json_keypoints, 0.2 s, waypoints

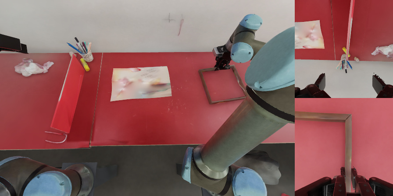R 590 -428 33, 0 0 -100, 99 14 0, 14. L 373 378 436, 51 -2 -86, 0 100 -3, 87. Camera 89 8 746, 40 -2 -92, -2 -100 1
{"right": {"points": [589.7, -428.4, 153.1, 573.1, -430.4, 33.0, 606.8, -425.8, 33.1]}, "left": {"points": [311.2, 381.2, 538.5, 372.7, 431.9, 434.1, 372.8, 324.9, 437.0]}}

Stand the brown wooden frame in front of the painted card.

{"right": {"points": [590.1, -428.2, 171.1, 580.9, -429.5, 51.0, 600.9, -426.7, 51.1]}}
